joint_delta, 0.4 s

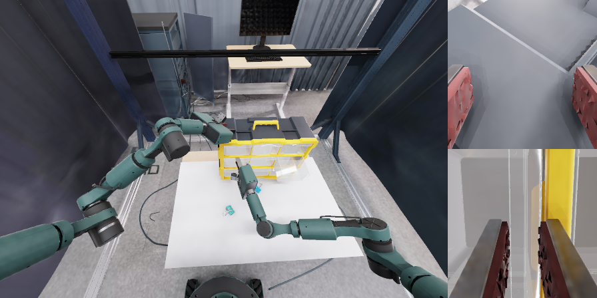R joints 150 -84 -16 72 -54 -72 -150, 642 -64 193, 97 26 1, -1 0 100, 11. L joints -142 -101 144 -90 -10 63 -16, 718 -20 326, 56 -61 -55, -73 -68 0, 42. Base. Camera 261 -2 754, 63 0 -78, 0 -100 0

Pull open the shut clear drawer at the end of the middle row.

R490502498518497482487491 L495500501504494508502499 B500500500
